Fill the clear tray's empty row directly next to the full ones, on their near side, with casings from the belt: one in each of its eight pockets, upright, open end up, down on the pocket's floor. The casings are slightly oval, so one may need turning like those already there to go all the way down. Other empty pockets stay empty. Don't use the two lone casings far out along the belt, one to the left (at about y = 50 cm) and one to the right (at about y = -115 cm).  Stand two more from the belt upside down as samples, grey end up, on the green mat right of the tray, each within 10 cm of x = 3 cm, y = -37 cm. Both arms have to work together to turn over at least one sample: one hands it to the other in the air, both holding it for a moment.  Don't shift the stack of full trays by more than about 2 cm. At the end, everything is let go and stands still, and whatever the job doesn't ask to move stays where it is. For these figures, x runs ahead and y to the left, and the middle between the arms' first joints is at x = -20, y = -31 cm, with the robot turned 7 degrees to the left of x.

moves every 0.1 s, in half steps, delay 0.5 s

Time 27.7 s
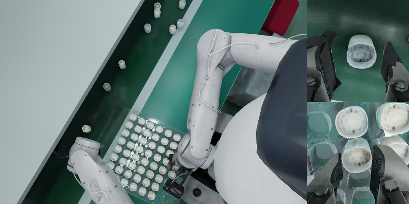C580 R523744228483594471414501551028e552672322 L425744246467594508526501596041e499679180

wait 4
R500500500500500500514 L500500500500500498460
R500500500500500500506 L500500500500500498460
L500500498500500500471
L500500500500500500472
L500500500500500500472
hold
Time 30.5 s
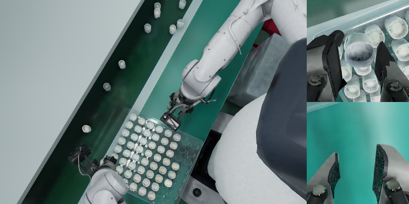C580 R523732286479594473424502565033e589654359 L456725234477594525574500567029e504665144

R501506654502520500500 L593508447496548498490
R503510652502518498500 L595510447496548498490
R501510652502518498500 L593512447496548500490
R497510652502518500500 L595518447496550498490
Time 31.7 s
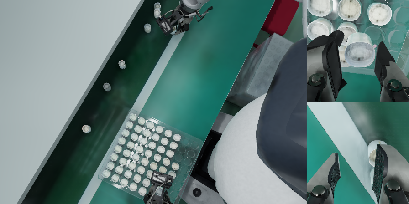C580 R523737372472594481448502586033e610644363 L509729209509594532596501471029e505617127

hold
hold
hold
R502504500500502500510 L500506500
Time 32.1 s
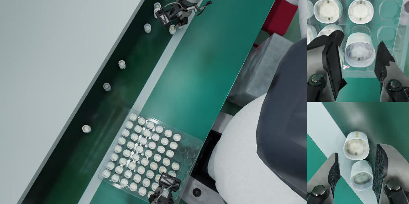C580 R522740378471594482451501587033e608646363 L513732207513594531592500461029e506620126

R502510500500502500510 L500512498
R500512500500502500507 L500516498
R500514498 L502516498
R500514498 L502514498
R502512498 L502514498
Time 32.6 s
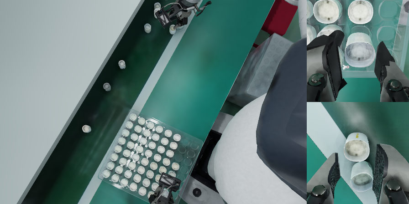C580 R522740378471594482451501587033e608646363 L513732207513594531592500461029e506620126

R500510500 L502514500
R500508500 L502516500
R500508500 L500516500
R500508500 L500516498
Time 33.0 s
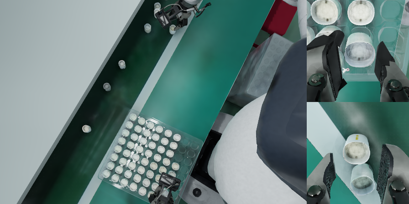C580 R522742378471594482451501587043e607647363 L513735207513594531592500461029e507623125

R500510500 L502514498
R500510498 L500514500
R502508498 L500514500
R502508500 L500516500
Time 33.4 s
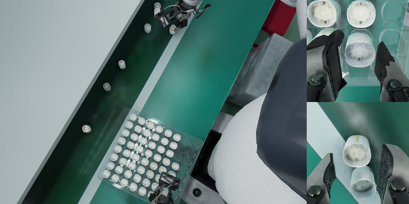C580 R522743378471594482451501587043e607647363 L513737207513594531592500461029e508627125

R500508500 L500516500
R500506500 L500510500
R500504500 L500504500
hold
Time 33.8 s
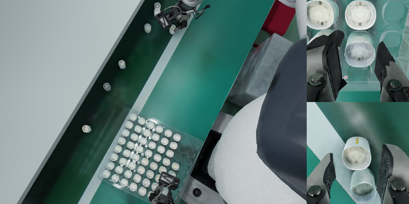C580 R522745378471594482451501587043e606648363 L513740207513594531592500461029e509630124

hold
hold
R500502498500500500460 L500500500502500500514
R500502498500500500460 L500500500502500500505
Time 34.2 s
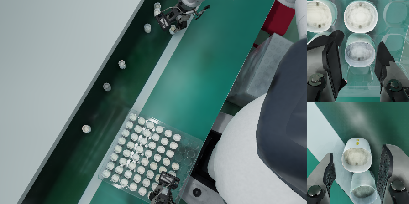C580 R522746378471594482451501587043e606649363 L513742207513594531592500461029e511633124

R500500500500500500470
R500500500500500500473
R500500500500500500473
R500500500500500500473
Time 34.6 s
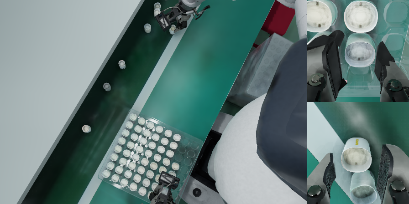C580 R522746378471594482451502587037e606649363 L513743207513594531592500461029e511633124

hold
R500486500 L500490500
R500472500 L500480500
R501440484 L485464513
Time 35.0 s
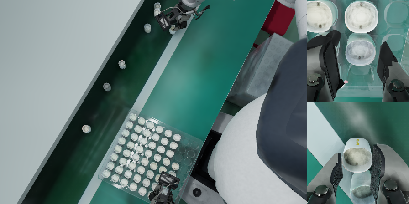C580 R522746378471594482452501587028e606648363 L513743207513594531592500461034e510633124

R500416472502498502490 L468454526
R498424426502492504490 L439458545504496502500
R502444388502488502490 L425468558506494502500
R506466360500482500490 L414478567506494502500
R506474360500480500490 L414480569508494500500
R508482358498478500490 L412484571508492500500
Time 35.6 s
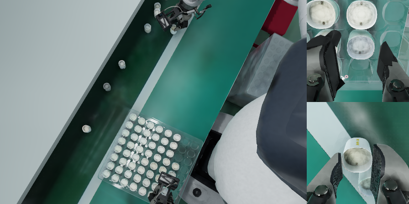C580 R523739375472594482451502587028e609646363 L512738208514594531592499461034e509631125

R508486356498478500490 L410486569508492500500
R508490354500480500490 L414488571508492500500
R507492350500478500490e468540494 L416492567508492500500
R507494350498478500490e456552492 L418494569508494500500
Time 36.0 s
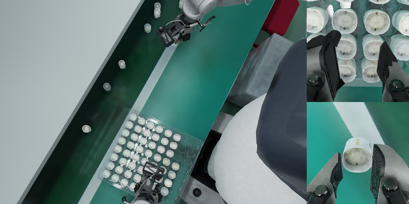C580 R523729353473594481444500583028e614642363 L499733217513594533593499464034e510640126

R505496346496478502490 L416494567506494500500
R507498348498478500490 L418494567506494498500
R507498348498478500490 L418496567506494498500
R505500346498476500490 L418500565506494500500
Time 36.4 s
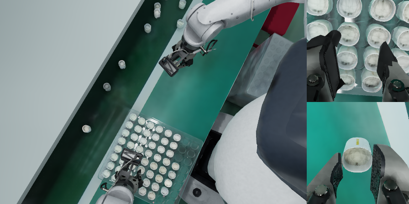C580 R524727325476595478433500575028e611645363 L481731230512592537595501469034e507657135

R507502346498476500490 L418500567506494500500e454504573
R507504344496478500490 L418502565506494498500e452494575
R507506346498478500490 L416504563504494500500
R506512352498478500490 L420508562504494500500
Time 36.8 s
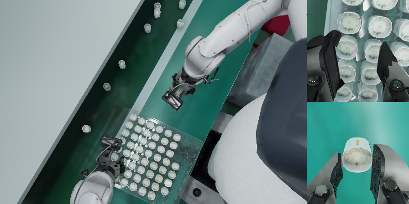C580 R525727297479595475424500565028e600655360 L465731242510591541596501473034e501666149

R506514354498476500490 L424508564506494498500
R507518378498480500490 L437512553506494498500e468478576
R506520400500482500490 L449514543504496500500e470470562
R503522440500488500490e452494459 L467516522500498500500
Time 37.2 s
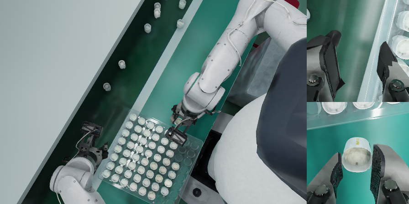C580 R526728268483594472416500554028e581667350 L449732254509589544597501477034e492668164

R502522466500492500490e463484482 L483512515
R496512494 L494508508
L498502504e494492500
L500498504e494492494
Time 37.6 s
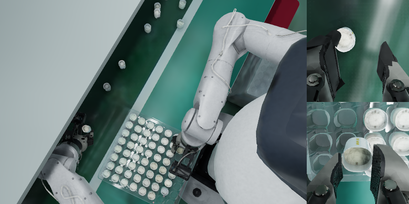C580 R526731244486594469410500543028e566674336 L436734265508587548598501481034e487667179

hold
hold
hold
hold
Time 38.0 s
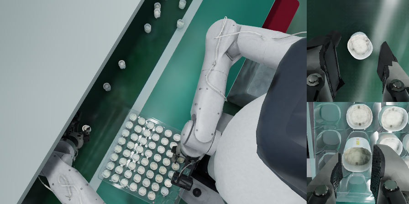C580 R527735236488594469407501537028e559674330 L432737268508587548598501482034e485664185

hold
hold
hold
R500506502
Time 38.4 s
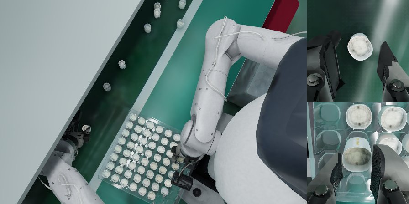C580 R527735236488594469407501537028e559673330 L432737268508587548598501482034e484663185

R500512502
R502516502
R504518502e492490504
R502518502e490488503
R498516504
R500516500
R502516500
R502516500
R502516500
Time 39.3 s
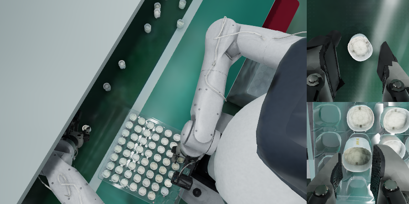C580 R527737236488594468407501537028e559673330 L432737268508587548598501482034e484663185

R502518500
R502518500
R502518500e496498500
R502516500e496496500
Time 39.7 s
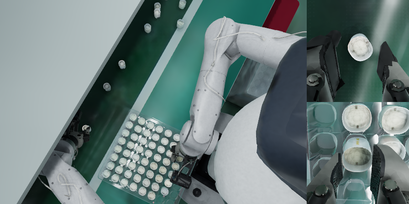C580 R527740236488594469407500538028e558672330 L432737268508587548598501482034e484663185

R500508500
hold
hold
hold
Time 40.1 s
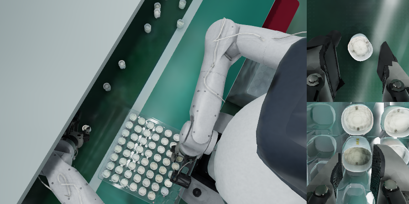C580 R527743236488594469407501537028e559673330 L432737268508587548598501482034e484663185

hold
R500502500500500500514 L500500500500498500509
R500502500500500500506 L500500500500498500509
L502500498500500500506
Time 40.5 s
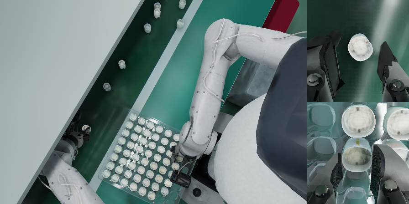C580 R527744236488594469407501537028e558673330 L432737268508587548598501482034e484663185

hold
hold
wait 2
R500486502 L500500500500494500500
R500472502 L500502500500488500500
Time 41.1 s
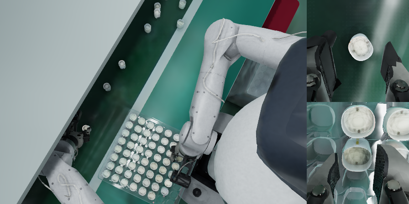C580 R527744236488594469407501537034e558673330 L431737268508587548598501482041e484663185

R500458538 L502502500498476498500
R500454576 L502500498496464498500
R497464620498502502500 L504500500496460496500e510510471
R498474642 L504500500498458496500e511510475
R499486656498504502500 L504502498496458496500
R499488656496504502500e623448583 L506502500496458496500
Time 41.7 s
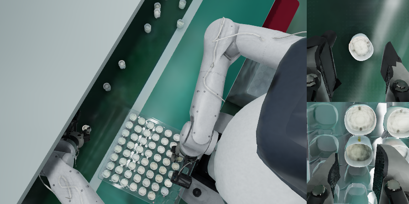C580 R528741236489594468407501537034e559671332 L431737268504587549599501490041e485664183

R499490656e627450565 L504500502498458496500
R499492656498506502500 L506498504498458496500
R503496654 L506500504498458496500
R501498660498506502500 L506498506498460498500
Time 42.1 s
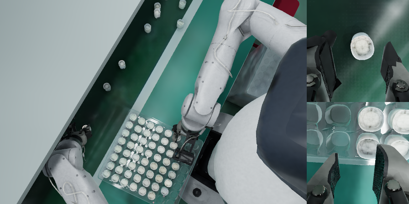C580 R528735258488593466406501535034e571662348 L430737267491589545598499521041e487667178

R499498658 L504500502496458498500
R499500660500504502500 L504500504496458496500
R501500656498504502500 L504498504498458496500
R501502654498506502500 L504498504498458498500e516520529
